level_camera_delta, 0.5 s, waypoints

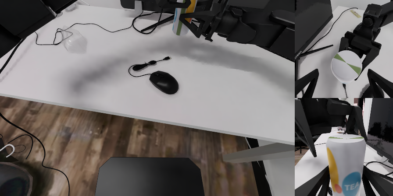R 114 206 404, -94 -4 34, 34 0 94, 53. L 89 162 408, 83 54 15, 18 0 -98, 88. Base. Camera 388, 1 87 50, 100 -1 0

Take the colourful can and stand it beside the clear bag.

R500500500500500500490 L507504501500500500498
